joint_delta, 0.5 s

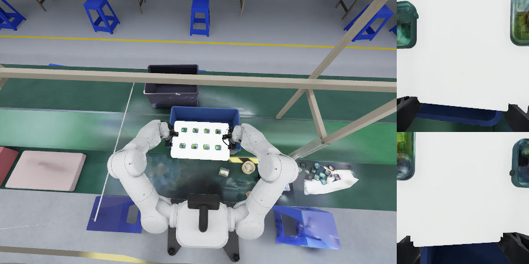R joints 52 -74 -80 -98 82 2 34, 472 -173 214, 19 18 -96, 98 0 20, 78. L joints -55 -71 86 -96 -77 -2 -36, 474 220 215, 20 -18 -96, -98 0 -20, 78. Camera 37 17 1267, 42 2 -91, 5 -100 0

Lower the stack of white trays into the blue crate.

R397480527690505459584501 L611461436679469490426501
